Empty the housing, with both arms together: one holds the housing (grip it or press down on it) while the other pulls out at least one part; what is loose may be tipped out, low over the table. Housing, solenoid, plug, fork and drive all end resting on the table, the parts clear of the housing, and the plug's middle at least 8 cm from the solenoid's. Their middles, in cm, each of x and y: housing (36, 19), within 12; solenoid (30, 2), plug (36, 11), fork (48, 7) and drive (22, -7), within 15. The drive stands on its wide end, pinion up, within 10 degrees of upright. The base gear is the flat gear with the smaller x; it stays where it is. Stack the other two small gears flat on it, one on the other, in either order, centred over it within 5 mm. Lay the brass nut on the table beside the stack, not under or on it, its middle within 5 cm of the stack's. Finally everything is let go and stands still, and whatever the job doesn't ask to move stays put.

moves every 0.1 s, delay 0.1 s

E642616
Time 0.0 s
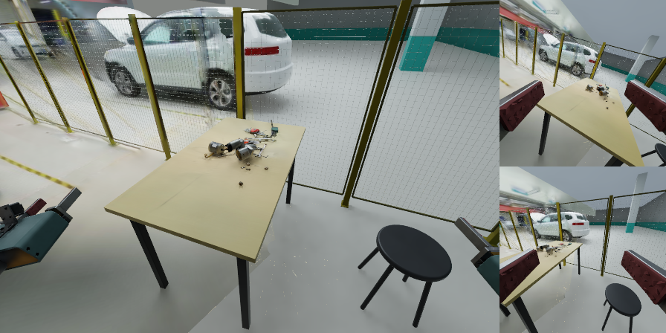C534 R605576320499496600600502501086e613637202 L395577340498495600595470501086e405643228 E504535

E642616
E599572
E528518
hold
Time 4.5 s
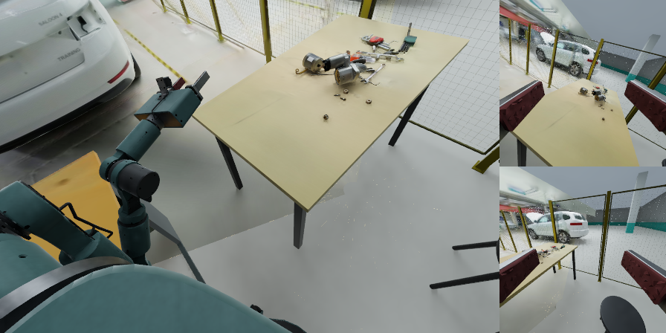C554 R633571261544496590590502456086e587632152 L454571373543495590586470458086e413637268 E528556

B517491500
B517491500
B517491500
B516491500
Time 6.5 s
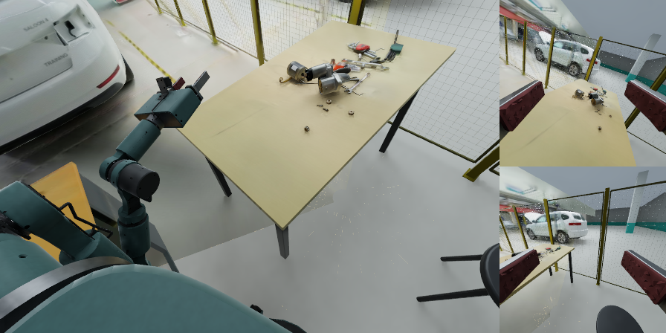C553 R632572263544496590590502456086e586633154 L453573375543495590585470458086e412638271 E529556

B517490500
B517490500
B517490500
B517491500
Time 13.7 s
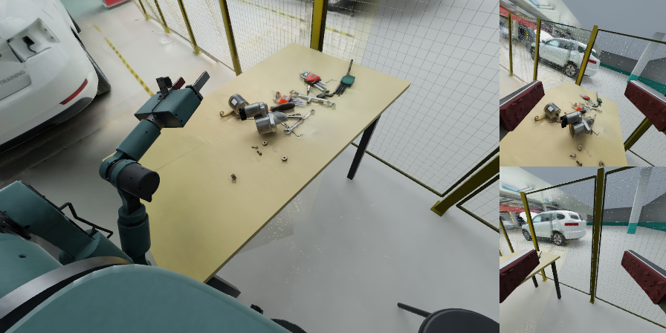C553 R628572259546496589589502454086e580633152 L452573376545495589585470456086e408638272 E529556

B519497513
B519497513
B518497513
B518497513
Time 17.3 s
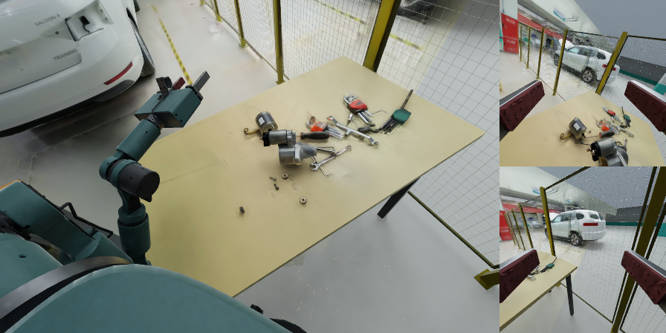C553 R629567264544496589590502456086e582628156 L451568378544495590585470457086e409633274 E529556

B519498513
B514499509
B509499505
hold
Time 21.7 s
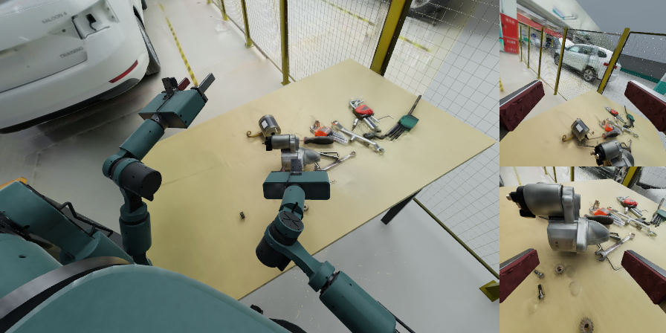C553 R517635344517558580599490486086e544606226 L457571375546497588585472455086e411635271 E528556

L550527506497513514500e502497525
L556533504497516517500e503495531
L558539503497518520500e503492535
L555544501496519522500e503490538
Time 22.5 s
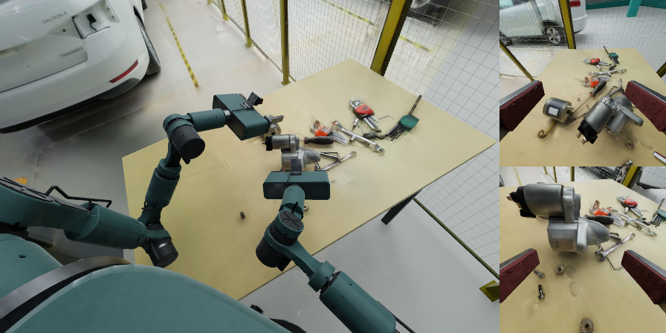C553 R517635344517558580599490486086e544606226 L502607377573545551553510415086e413627301 E529556

L512540497495521521500e500477538
L504533497494520519500e501475537
L497523498494519516500e500474535
L492517498494518513500e498474531
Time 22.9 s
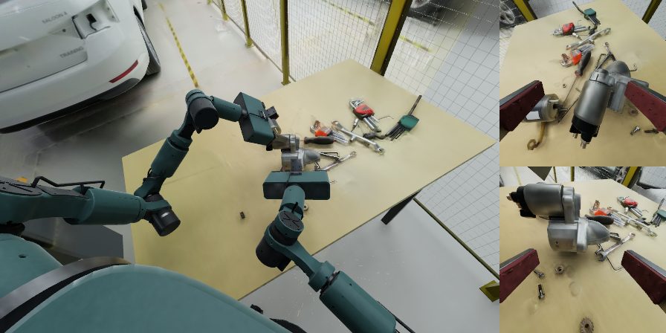C553 R517635344517558580599490486086e544606226 L506624375568570523518513403086e414617317 E529556

L489510498493516510500e498475527
L487505498493514508500e498477522
L488500498494512506500e498479519
L490497499495509503500e498483515
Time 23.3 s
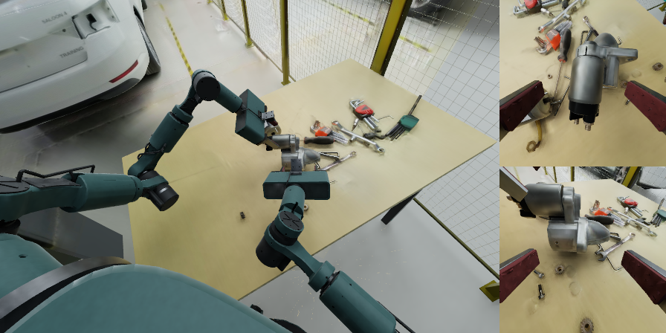C553 R517635344517558580599490486086e544606226 L501629373559581500493504400086e413607328 E529556

L492497499497507502500e498488510
L495498499498504501500e499493506
L499498500e500497502
hold
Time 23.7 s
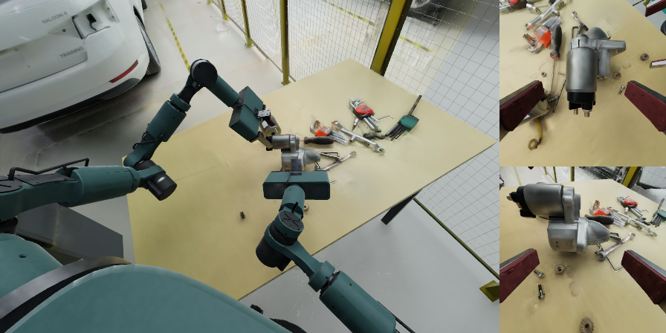C553 R517635344517558580599490486086e544606226 L498628373556582491485500401086e412602332 E529556

hold
hold
hold
R501504504500501500467 L503504500500500500488
R502508508500501500467 L506508500500501500488
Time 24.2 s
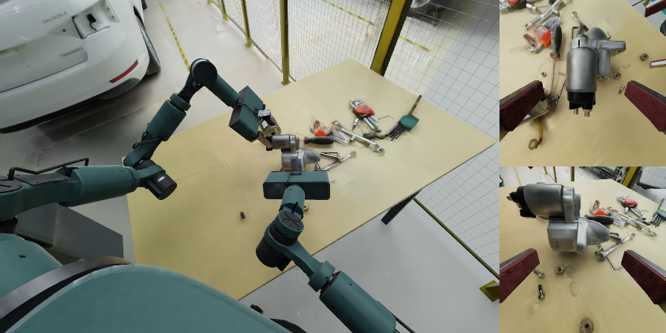C553 R517636344517558580598490485079e544605226 L498628373556582491485499401083e412602333 E529556

R503507509500500499481 L507509500500501500495
R502506509501500500495 L507508500
R502506508 L506508500
R502506507 L505506500500500499500
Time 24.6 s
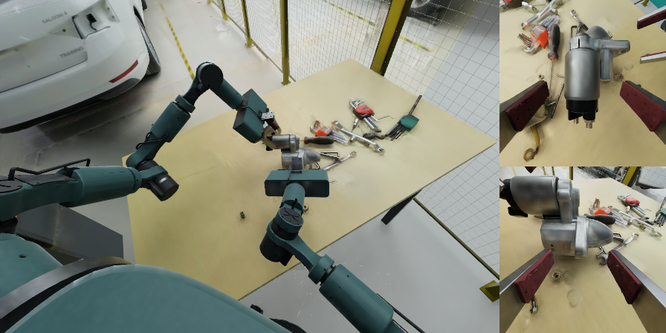C553 R518639347518557580598490485055e544604228 L501631373556582490483499401076e414603332 E529556

R501503505 L503504500
R501502504500500499488 L502504500
R501504505500500499488 L503504500
R501504505501500500495 L503504500
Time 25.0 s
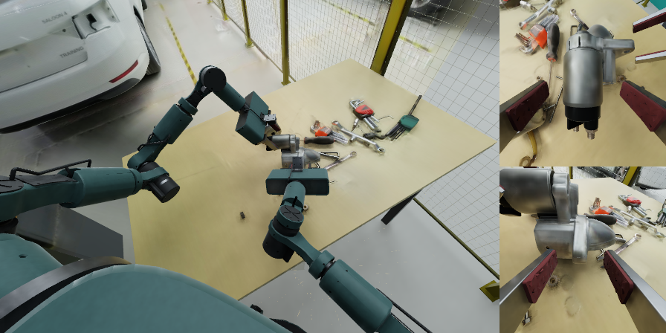C553 R519641350518557580598490485045e544602230 L503634373557582490483499401075e415603332 E529556

R500503505 L503503500
R501503504 L503503500
R501502503 L502503500
R501502503 L502503500
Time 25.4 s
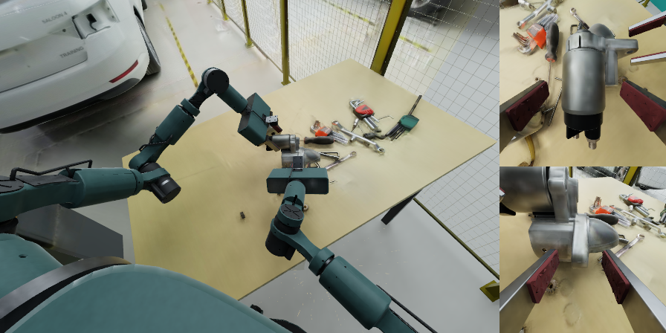C553 R519642352518556581598490485043e544601231 L504635373557582490483499401075e415604331 E529556

R500502503 L502502500
R500501502
R500501502 L501502499
R500502503 L502503499
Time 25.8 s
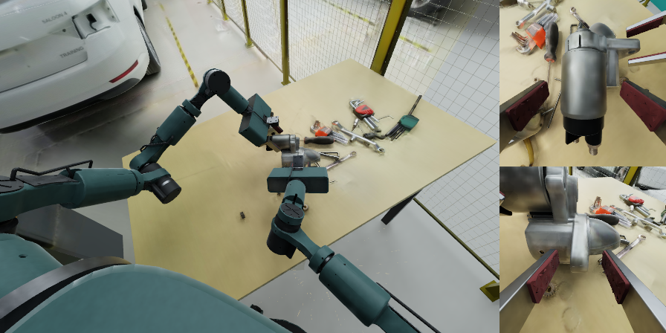C553 R519643353518556581598490485043e544600232 L504636373557582490483499401075e416604331 E529556

R500502503e503496505 L502503500
R501502503e503497505 L502502500
R502501503 L502502500
R501501503 L502503500
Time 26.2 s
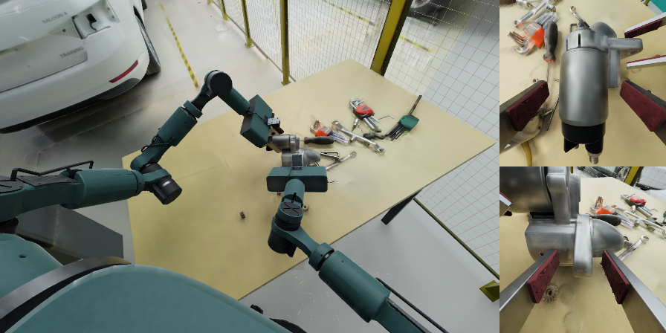C553 R519644354518556581598490485043e544598233 L505637373557582490483499401075e416604331 E529556

R500502503 L502503500
R500502503 L502503500
R500501503 L502502499
hold
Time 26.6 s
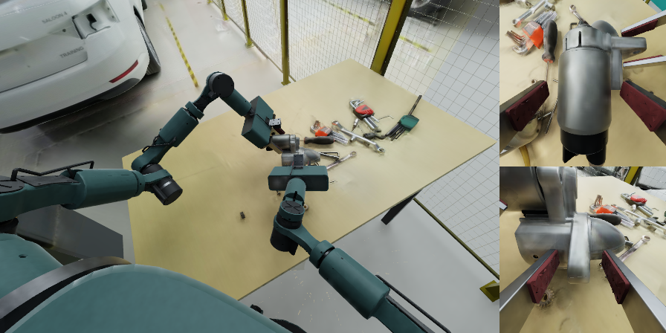C553 R520645355518556581598490485043e543597234 L506638372557582490483499401075e417604330 E529556

hold
hold
hold
R500500500500500500460 L500500500500501500460
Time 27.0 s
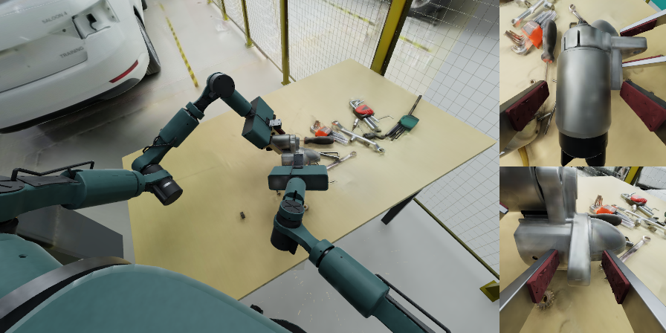C553 R520645355518556581598490485043e543596234 L506638372557582490483499401075e417605330 E529556

R500500500500500500460 L500500500500501500460
R500500500500500500472 L500500500500500500460
R500500500500500500481 L500500500500500500460
R500500500500500500481 L500500500500500500460
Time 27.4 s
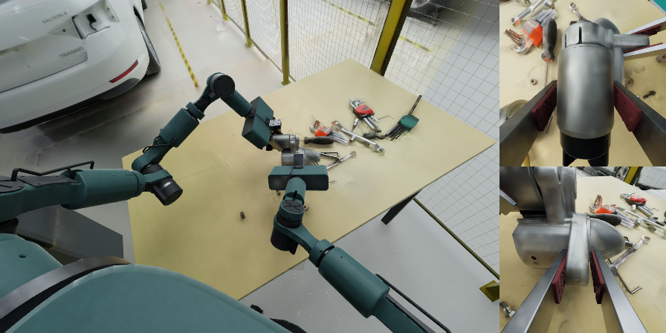C553 R520645355519556581598490484019e543596234 L506639373557582490483500401049e417605330 E529556

R500500500500500500481 L500500500500500500460
L495501501
L490501502
L488501502
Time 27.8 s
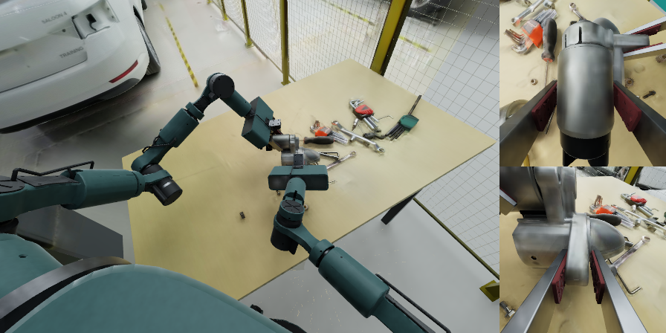C553 R520645356518556581598490485019e543596234 L505639373557582490483499401049e416605330 E529556

L487501502
L492501501
L492500502
L490499502
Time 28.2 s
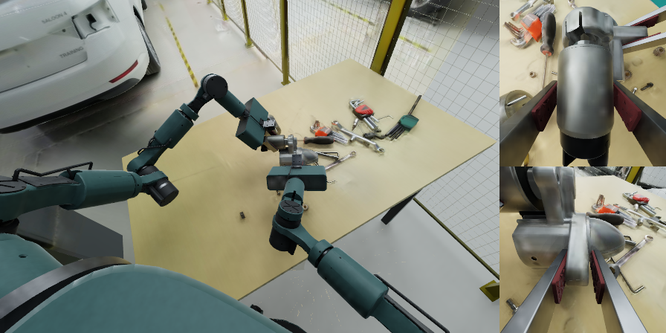C553 R519645355517557581598491485019e543596234 L501639373557582489483499401049e413605330 E529556

L490499502
L491499502
L494499501
L496497501
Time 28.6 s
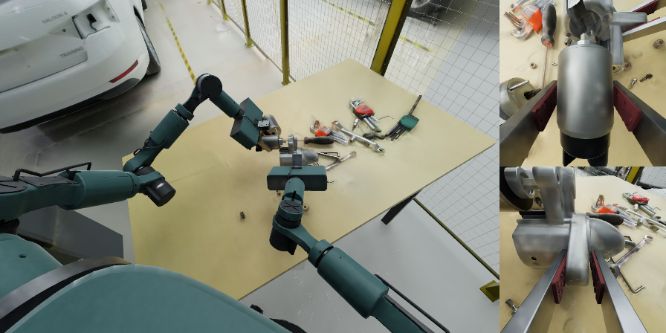C553 R519645355518557581598491485019e543596234 L497640374556582489483499401049e411606330 E529556

L496495501
L496495501
L496495501
L497495500
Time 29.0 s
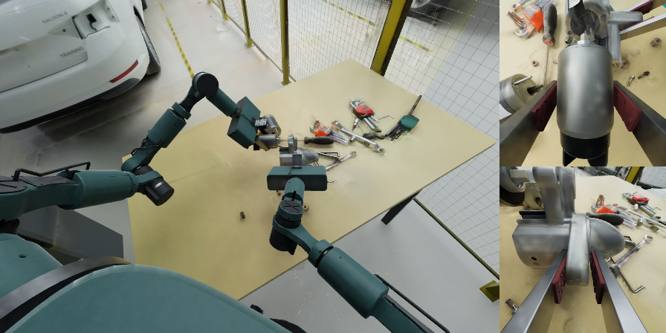C553 R519645355518557581598491485019e543596234 L495638374556582489483499401049e409605330 E529556

L498496500
L498496501
L498496501
L498496501
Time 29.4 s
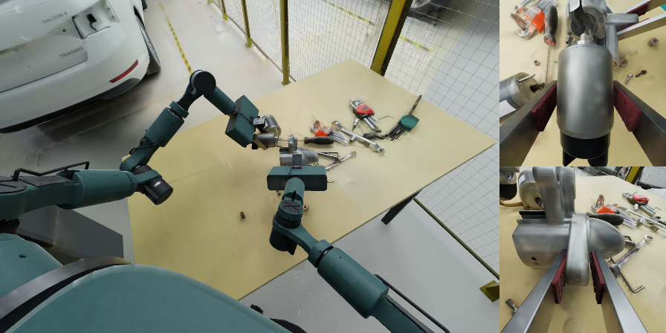C553 R519645355518557581598491485019e543596234 L493637374556582489483499401049e409605331 E529556

L498497500
L498497501
L498496501
L498496501
